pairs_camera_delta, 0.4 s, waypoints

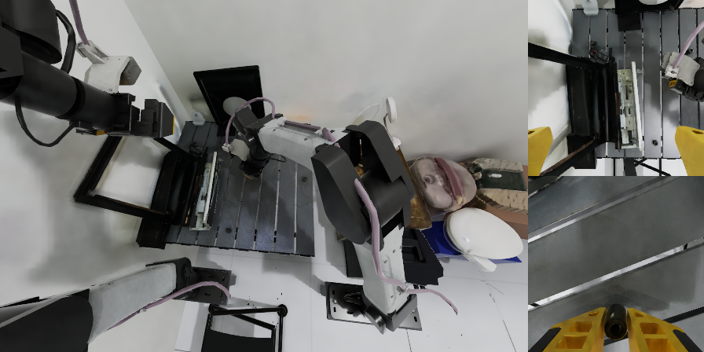R -42 -20 635, -23 35 91, 46 -78 42, 15. L -241 -98 368, 9 1 100, 99 5 -9, 94. Camera 580, -7 -47 -88

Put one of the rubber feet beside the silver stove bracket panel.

R: position x=-44 y=+17 z=-28 rotation rx=+1.6 ry=-5.4 rz=-5.9 grip=-7 | L: position x=+0 y=+0 z=+0
